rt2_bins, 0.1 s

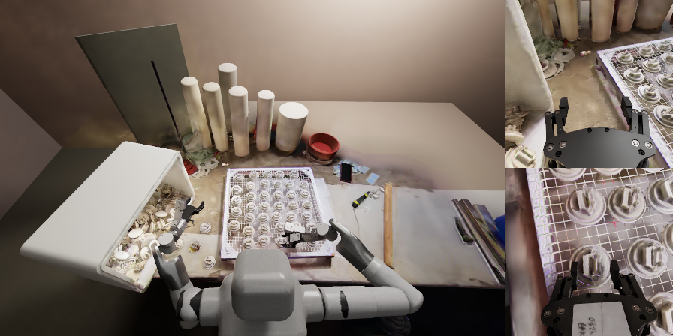R 299 -152 106, 12 65 -75, 98 -18 0, 41. L 464 325 224, 93 -26 -24, -27 -96 0, 70. Camera -57 38 1158, 63 -2 -78, -1 -100 1

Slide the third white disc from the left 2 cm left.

0 128 129 126 129 129 128 128 128 128 128 128 128 128 0
